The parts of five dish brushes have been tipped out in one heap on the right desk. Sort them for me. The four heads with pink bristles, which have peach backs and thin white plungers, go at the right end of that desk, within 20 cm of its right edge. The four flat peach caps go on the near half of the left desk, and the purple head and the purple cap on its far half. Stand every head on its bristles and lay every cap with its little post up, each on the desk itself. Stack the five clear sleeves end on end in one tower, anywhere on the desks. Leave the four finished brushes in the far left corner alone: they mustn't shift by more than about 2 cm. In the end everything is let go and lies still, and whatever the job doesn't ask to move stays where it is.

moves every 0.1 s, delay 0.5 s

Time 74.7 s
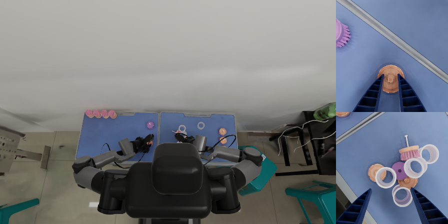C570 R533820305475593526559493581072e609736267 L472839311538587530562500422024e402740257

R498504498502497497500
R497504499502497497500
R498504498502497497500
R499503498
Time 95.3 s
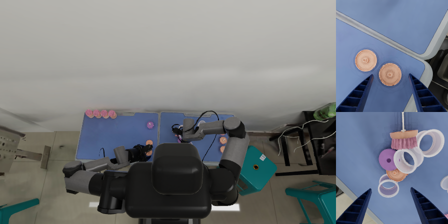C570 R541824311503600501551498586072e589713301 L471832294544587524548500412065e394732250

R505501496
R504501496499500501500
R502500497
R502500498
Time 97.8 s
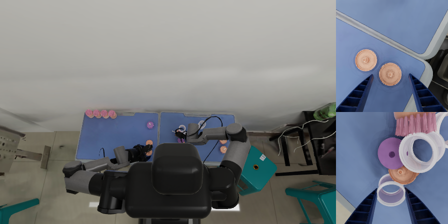C570 R546836307500600500551500586048e593722296 L470832294544587524548500412065e394732250

R501487496
R501478498
R500470498
R499479501
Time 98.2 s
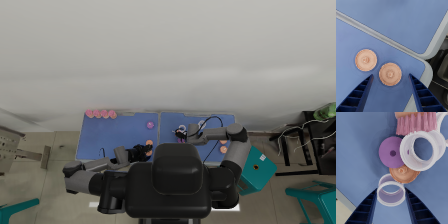C570 R546835306499600500552500585048e594721295 L470832294544587524548500412065e394732250

R499493502
hold
hold
R509496513
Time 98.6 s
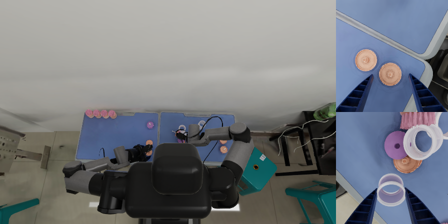C570 R546828303500600500552500585048e596718295 L470832294544587524548500412065e394732250

R517492525
R515493526
R513493525
R516492528
R521490535
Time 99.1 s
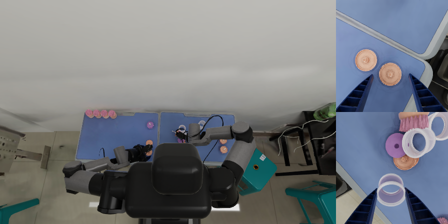C570 R547824304499600500552501586048e598715296 L470832294544587524548500412065e394732250

R514493524
R513493523
R515492527
R520490534
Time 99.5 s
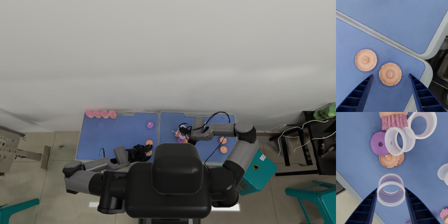C570 R552822313500600499551501586048e600711296 L470832294544587524548500412065e394732250

R514493523
R514493523e500502500
R516493525e498503501
R516493527
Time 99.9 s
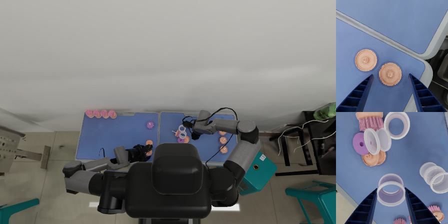C570 R558819323500600499551501586048e601708296 L470832294544587524548500412065e394732250

R513495521
R510499518
R508503514
R506505511
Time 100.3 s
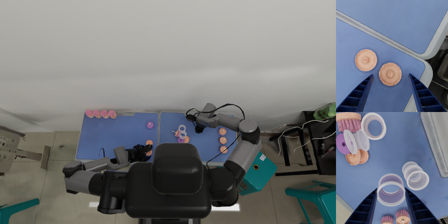C570 R565816333500600500551500586048e601707296 L470832294544587524548500412065e394732250

R504505508
R503504507
R502502505
R500504503
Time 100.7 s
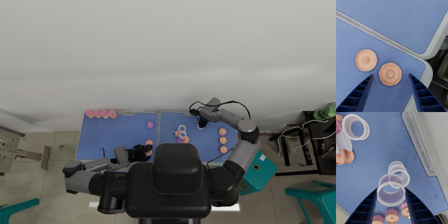C570 R570815341500600500552500586048e600707297 L470832294544587524548500412065e394732250

R499506501
R499507500
R500506501
R500503501500500500519
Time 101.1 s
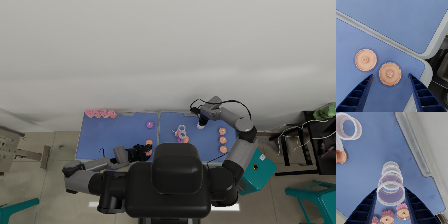C570 R572816344500600500552500585048e598709298 L470832294544587524548500412065e394732250

R500501500500500500519
R499500500500500500516
hold
hold
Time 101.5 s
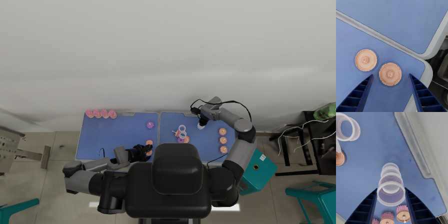C570 R572818345500600500552500585048e597710298 L470832294544587524548500412065e394732250

hold
hold
hold
hold
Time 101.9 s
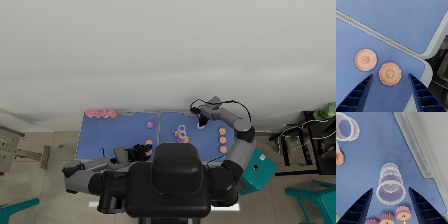C570 R572819345500600500552500585065e597710298 L470832294544587524548500412065e394732250

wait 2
R498485500500499500507
R496469499500499500507
R490472495501505500500
R484484488501511500500
R482494481499514500500
R483497481500516500500
R482498481500517500500
R480499480500517500500
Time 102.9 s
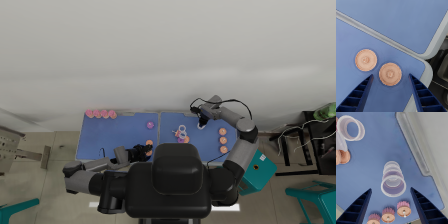C570 R570812344500600500554500584072e599707298 L470832294544587524548500412065e394732250

R479499485500517500500
R478500488500517500500e496509501
R476499495500517500500e491510503
R474500498500517501500
